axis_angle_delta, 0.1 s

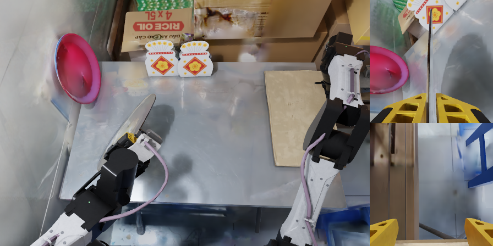R 478 -489 35, -1 -49 -87, -100 2 1, 61. L 288 139 154, 91 -1 -42, -31 -70 -65, 6. Camera -12 -27 825, 46 4 -89, 1 -100 -4

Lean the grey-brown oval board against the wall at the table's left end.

right position: 0.0 0.1 -0.2; rotation: 0.77 0.59 0.22 0.2; gripper: 6.1
left position: 1.2 2.6 3.2; rotation: -0.90 0.18 0.39 14.1; gripper: 0.0
